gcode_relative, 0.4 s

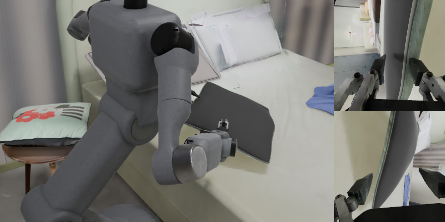R 327 -84 164, 66 63 -41, 30 28 91, 87. L 438 235 167, 54 -79 -30, -17 24 -95, 39. Camera -640 -1130 999, 49 74 -46, 83 -56 0

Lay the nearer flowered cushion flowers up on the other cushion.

T1 G91 G1 X0.0 Y0.0 Z0.0 A0.0 B0.0 C0.0 S88.0
T2 G91 G1 X0.0 Y0.1 Z3.4 A0.4 B0.4 C-0.3 S0.0
